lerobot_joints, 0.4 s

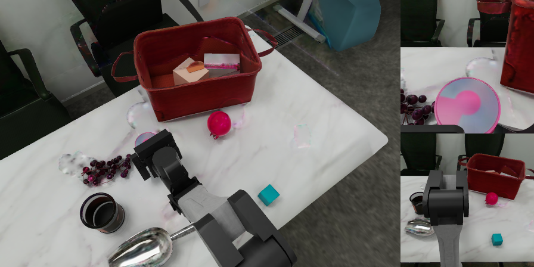R joints -19 112 50 40 0 0, 469 -160 37, 88 -30 -38, -32 -95 1, 74. Camera 170 19 771, 27 -39 -88, -82 -57 0
{"j1.pos": -18.8, "j2.pos": 111.8, "j3.pos": 50.0, "j4.pos": 39.6, "j5.pos": 0.1, "j6.pos": -0.3, "grip.pos": 100}

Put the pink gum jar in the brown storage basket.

{"j1.pos": -18.8, "j2.pos": 113.0, "j3.pos": 53.1, "j4.pos": 39.3, "j5.pos": 0.1, "j6.pos": -0.1, "grip.pos": 100}
